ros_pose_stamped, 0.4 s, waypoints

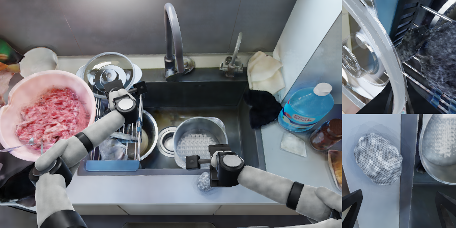R 303 -172 262, -2 1 -100, 100 2 -2, 89. L 588 202 250, 45 30 -84, -79 -30 -53, 12. Camera 46 -44 1287, 41 3 -91, 2 -100 -2
right_pose: {position: {x: 0.3032, y: -0.1722, z: 0.2622}, orientation: {x: -0.701, y: -0.713, z: 0.004, w: 0.012}}
right_gripper: {position: 0.0892}
left_pose: {position: {x: 0.5882, y: 0.2021, z: 0.2503}, orientation: {x: -0.798, y: 0.532, z: -0.110, w: 0.260}}
left_gripper: {position: 0.0122}

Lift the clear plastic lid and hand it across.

right_pose: {position: {x: 0.3080, y: -0.1765, z: 0.2880}, orientation: {x: -0.700, y: -0.714, z: 0.002, w: 0.010}}
right_gripper: {position: 0.0815}
left_pose: {position: {x: 0.5415, y: 0.1362, z: 0.2977}, orientation: {x: -0.758, y: 0.586, z: -0.136, w: 0.254}}
left_gripper: {position: 0.0000}
